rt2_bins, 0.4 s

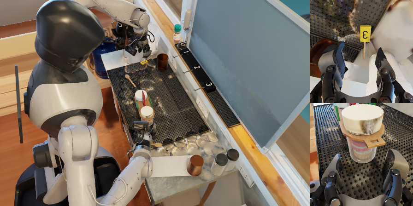R 307 -103 50, 42 90 -12, 91 -43 0, 76. L 455 364 97, 5 -3 -100, -41 91 -4, 53. Camera 106 -749 1082, 22 58 -78, 93 -36 0

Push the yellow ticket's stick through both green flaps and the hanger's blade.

0 128 128 128 128 128 128 94 129 132 117 131 133 126 143
